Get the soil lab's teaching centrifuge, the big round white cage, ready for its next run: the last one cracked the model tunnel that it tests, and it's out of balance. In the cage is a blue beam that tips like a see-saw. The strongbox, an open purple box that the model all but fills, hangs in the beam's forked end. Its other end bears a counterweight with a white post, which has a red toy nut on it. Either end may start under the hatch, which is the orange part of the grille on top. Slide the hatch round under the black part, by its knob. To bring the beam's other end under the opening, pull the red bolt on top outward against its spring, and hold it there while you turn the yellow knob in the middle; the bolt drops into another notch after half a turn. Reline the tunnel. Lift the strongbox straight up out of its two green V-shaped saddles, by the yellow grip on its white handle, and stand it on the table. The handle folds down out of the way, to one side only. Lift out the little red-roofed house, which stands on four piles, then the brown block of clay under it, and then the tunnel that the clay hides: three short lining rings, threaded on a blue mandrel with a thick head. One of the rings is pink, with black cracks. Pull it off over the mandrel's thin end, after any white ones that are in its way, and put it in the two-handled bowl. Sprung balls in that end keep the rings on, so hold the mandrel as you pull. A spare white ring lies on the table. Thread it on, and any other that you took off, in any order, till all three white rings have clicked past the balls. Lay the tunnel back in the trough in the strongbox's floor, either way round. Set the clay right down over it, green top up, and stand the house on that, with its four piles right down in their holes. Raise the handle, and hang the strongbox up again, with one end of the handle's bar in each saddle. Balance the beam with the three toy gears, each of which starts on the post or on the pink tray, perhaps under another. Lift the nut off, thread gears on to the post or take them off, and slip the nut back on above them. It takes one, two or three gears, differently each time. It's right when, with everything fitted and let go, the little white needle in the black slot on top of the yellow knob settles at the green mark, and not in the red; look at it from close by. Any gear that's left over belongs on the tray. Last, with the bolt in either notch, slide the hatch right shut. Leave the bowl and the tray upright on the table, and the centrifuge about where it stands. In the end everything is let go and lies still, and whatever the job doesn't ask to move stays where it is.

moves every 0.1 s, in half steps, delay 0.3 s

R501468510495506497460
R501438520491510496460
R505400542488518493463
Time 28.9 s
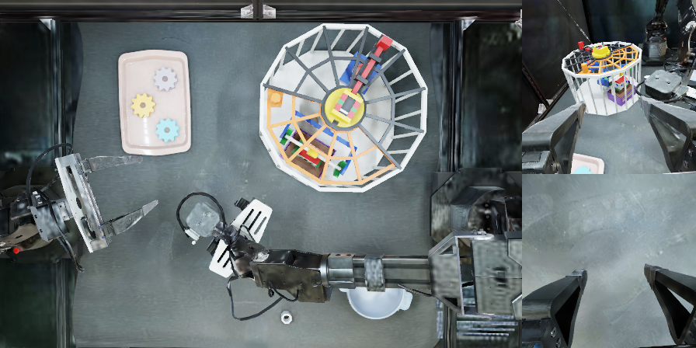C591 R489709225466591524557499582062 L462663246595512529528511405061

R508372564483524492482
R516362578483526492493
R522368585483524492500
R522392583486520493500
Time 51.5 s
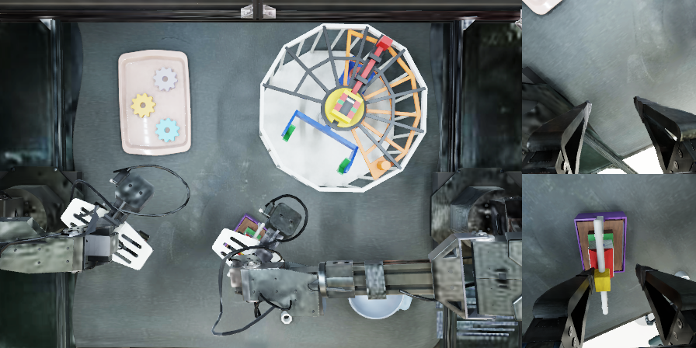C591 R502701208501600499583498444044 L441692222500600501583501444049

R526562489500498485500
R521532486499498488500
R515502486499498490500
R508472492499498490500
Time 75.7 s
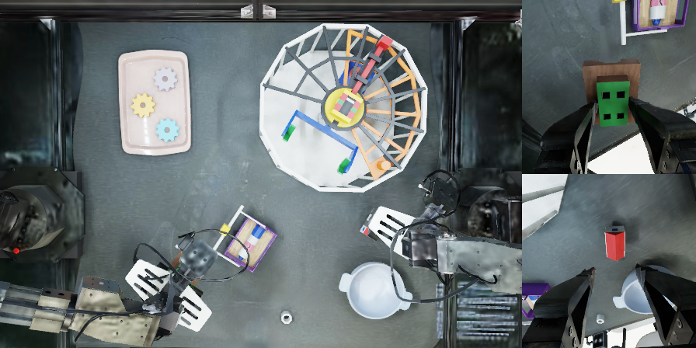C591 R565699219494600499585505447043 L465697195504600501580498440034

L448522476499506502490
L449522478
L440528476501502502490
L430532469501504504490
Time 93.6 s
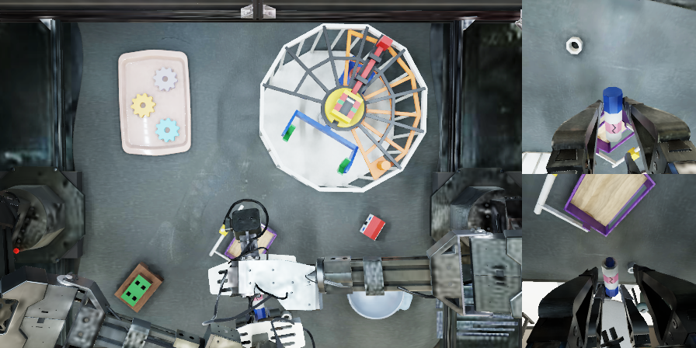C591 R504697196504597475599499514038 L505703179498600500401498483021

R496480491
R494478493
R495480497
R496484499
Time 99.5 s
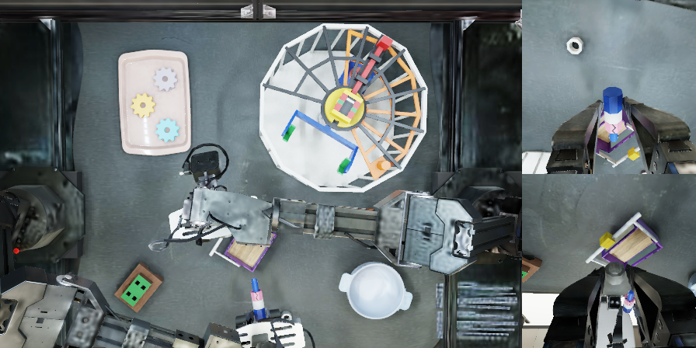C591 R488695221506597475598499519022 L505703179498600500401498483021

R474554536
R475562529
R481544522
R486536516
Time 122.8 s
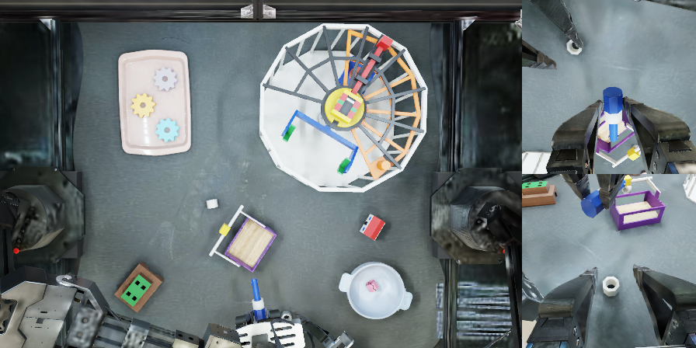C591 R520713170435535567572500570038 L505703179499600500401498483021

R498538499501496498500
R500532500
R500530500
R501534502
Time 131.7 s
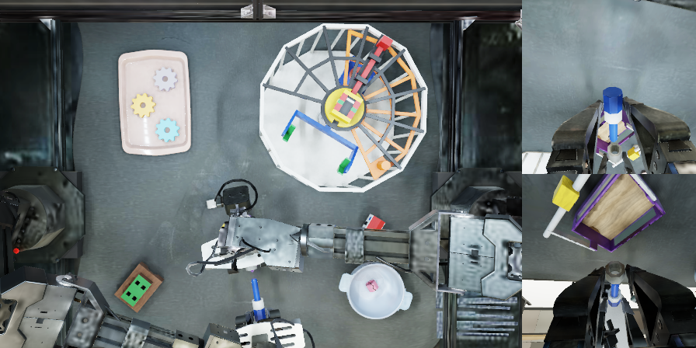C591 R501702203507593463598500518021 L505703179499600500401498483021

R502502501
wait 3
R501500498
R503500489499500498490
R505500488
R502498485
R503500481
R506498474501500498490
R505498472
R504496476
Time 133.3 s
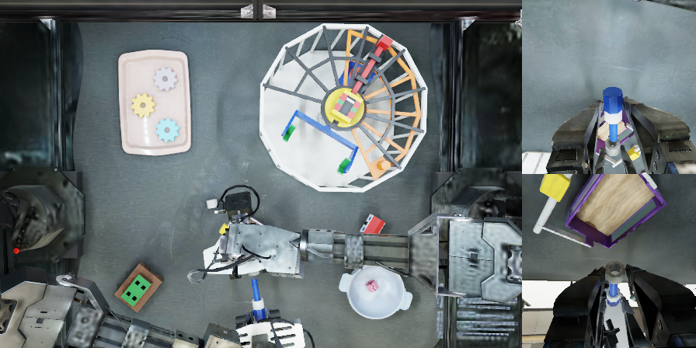C591 R502703200509592462598498518021 L505703179499600500401498483021

R500496477
R500496477
R501496473
R504496466
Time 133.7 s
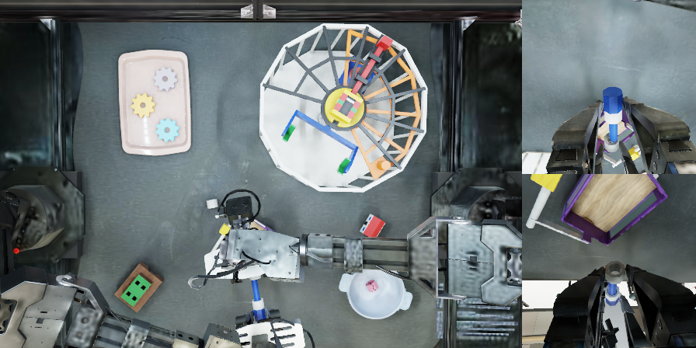C591 R503703198510592462598497518021 L505703179499600499401498483021

R505494464
R505494466
R509494463499496498490 L502500506
R510494458 L502500506
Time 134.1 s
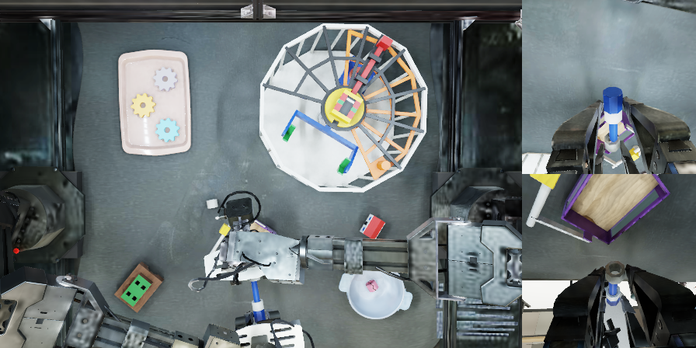C591 R503703197509592463598497517021 L505703178499600499401498484021

R509494454499494498490 L502500506
R510494450500492500490 L502500506
R510494452500492500490 L502500506
R511494454498492501490 L502500506
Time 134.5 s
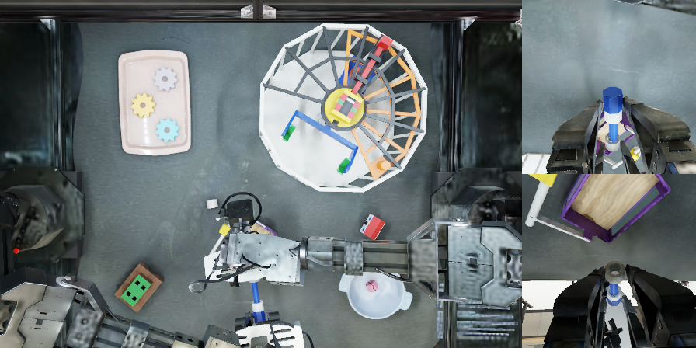C591 R502703196509592463599496516021 L505703178499600499401499484021

R511494454498492501490 L500500508
R509494454498492501490 L500500508
R511494454498492501490 L502500508
R511494454498492501490 L502500508
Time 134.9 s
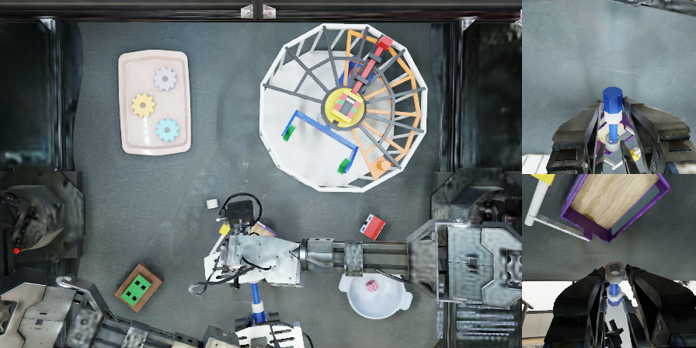C591 R502703196509592463599496515021 L505703178499600499401499484021

R511494454498492501490 L502500508
R511494454498490501490 L502500508
R507490463498492501490 L502500508
R501488473499492502490 L502500508
R496486486499492502490 L502500508
R492486502499494502490 L502500508
R492488502
R491490513 L497500488
R489492521 L498500486
R488492526 L498500486
R486492524 L497500488
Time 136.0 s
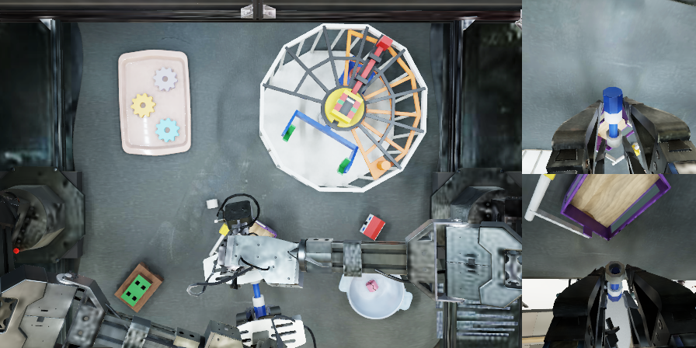C591 R503702196511592463598496519021 L505703181498600500402498482021

R490492517499502502490 L497500490
R491496515 L498500492
R495496514
R496498516500502500490
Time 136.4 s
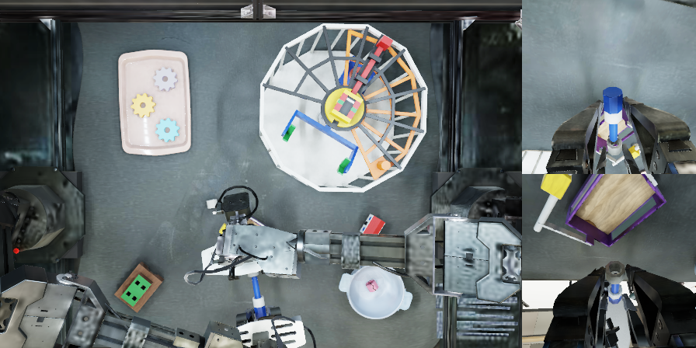C591 R502702200510592462598497518021 L505703180498600500402498483021

R497498513
R496496507
R495496503
R494494500
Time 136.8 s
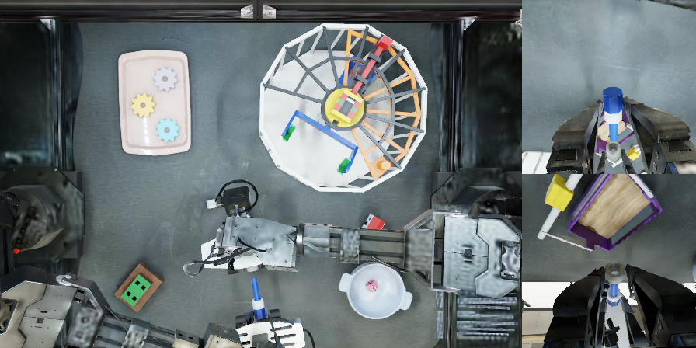C591 R502702202510592462598496518021 L505703179498600500401498483021

R494494500
R494494500
R496494499
R498496499
R498496499
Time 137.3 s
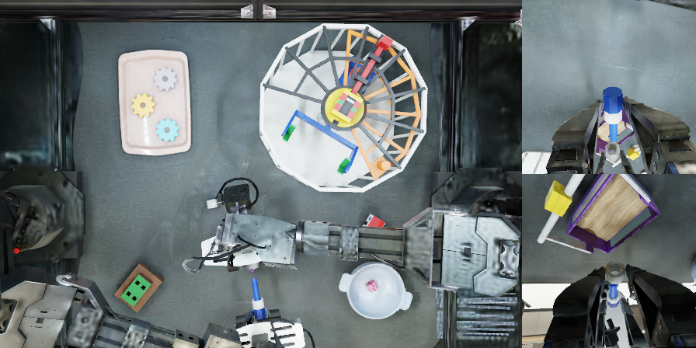C591 R502702203511592462598496517021 L505703179498600500401498483021

hold
hold
hold
hold
hold
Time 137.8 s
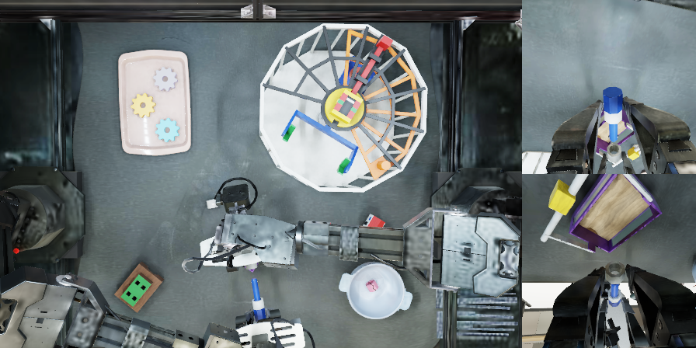C591 R501702203510592462598497517021 L505702179498600500401498483021

hold
R503500495
R503500489498500499490
R503498487
R506498482
R505500480499498498490
R508500475
R507500473
R507500480
R507500480499498496490
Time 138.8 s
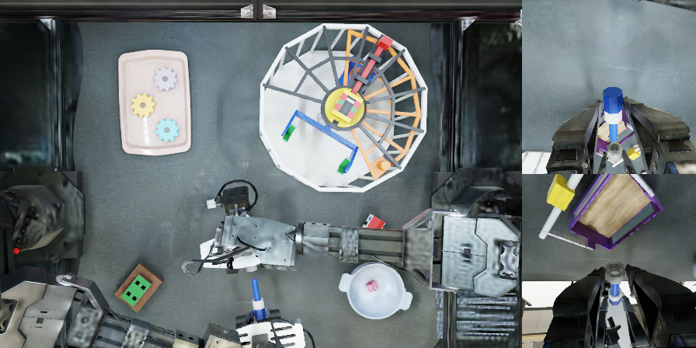C591 R501702202510592461598496517022 L505702179499600500401498483021

R509500477
R508500475
R506500474
R505500480
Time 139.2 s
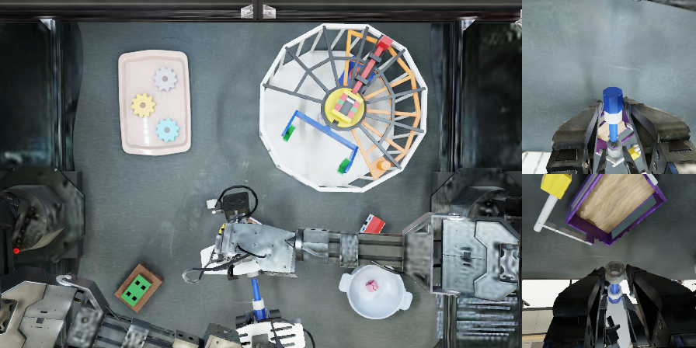C591 R502702199511591461598496518022 L505702179499600500401498483021

R505500480
R508500475
R509500471499498498490
R510500468 L501502504
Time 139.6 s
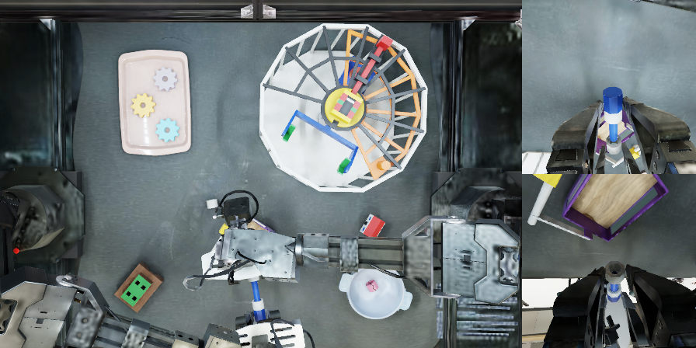C591 R502702197512591461598495518022 L505702179499600499401498483021

R509498471
R510498466 L500500506
R511498462499496496490 L500500506
R512498458499494496490 L500502506
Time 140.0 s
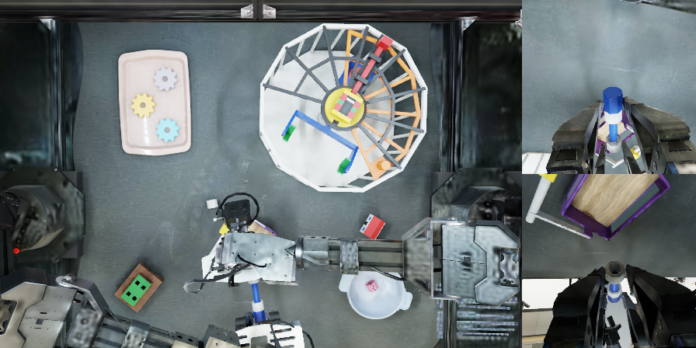C591 R502702196512592462598495517022 L505702178499600499401498484021

R513496453498494499490 L500502506
R509498464 L499502502
R505498480
R505498486
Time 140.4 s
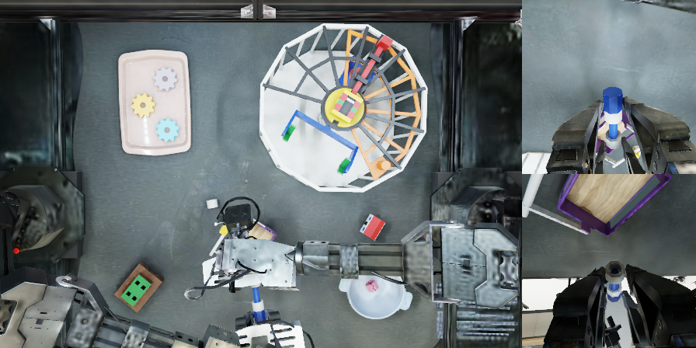C591 R503702193513592462598493518022 L505702179499600499401499484021

R505498488
R505498488
R505498488
R505498488
R506498490
R504496493
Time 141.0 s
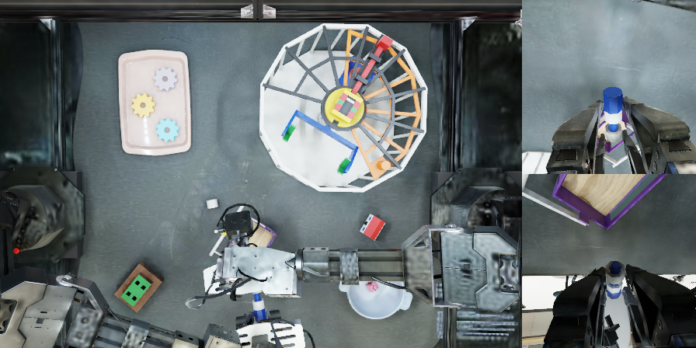C591 R503702191513592462598493519022 L505702179499600499401499483021

R503496497
R501496502
R501496502
hold
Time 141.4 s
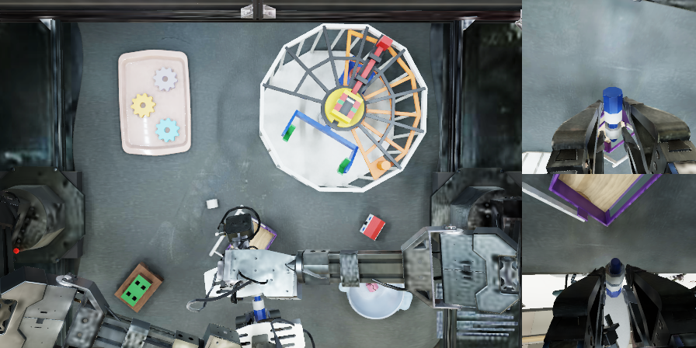C591 R504702190514591461598493519022 L505703179499600500401499483021

R501496502
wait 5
R501498502500500500517
R501498502500500500517
R499500502500500500511
R499506502
R496506501
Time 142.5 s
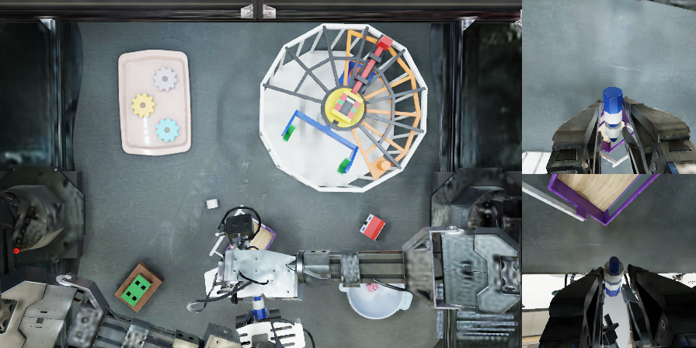C591 R504701190514591462598493519031 L505703179498600500401498483021

R496506501
R499506502
R499506502
R499506502
R495488512
R491468523501500502500
R485464547
R479468572
R480476573502502499500
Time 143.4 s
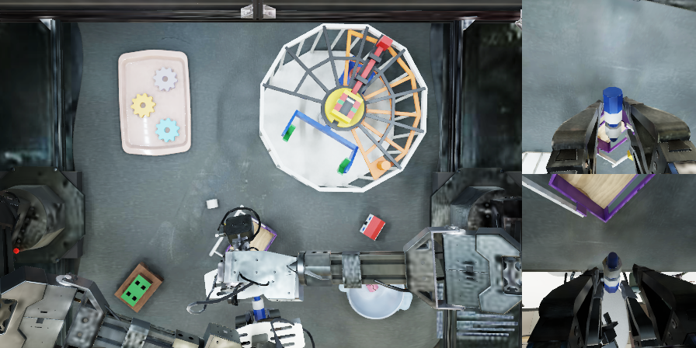C591 R504701190514591461598493520037 L505703179498600499401498483021

R472492574504502501500
R462508570507502502500
R456514569507500504500
R453510574507500504500
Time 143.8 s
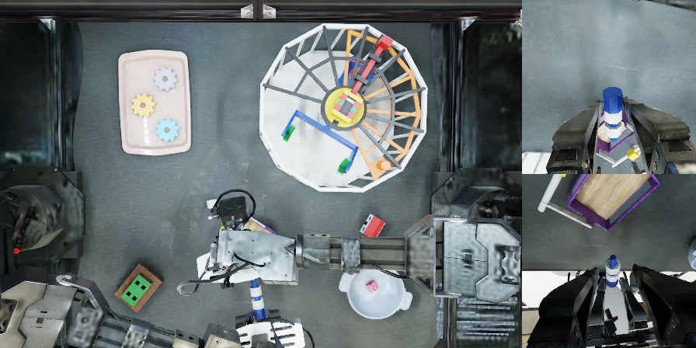C591 R501695200513592462598494519037 L505703179498600499401498483021

R450506579507500504500
R452500579507502504500
R456518576509502504500
R459534571509500504500
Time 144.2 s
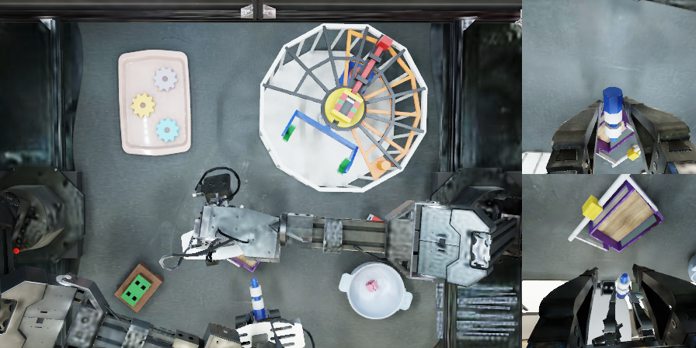C591 R493696210511593466598496520037 L505703179498600499401498483021

R461540564507500504500
R469546554507500504500
R476546543505502505500
R480542534505500505500
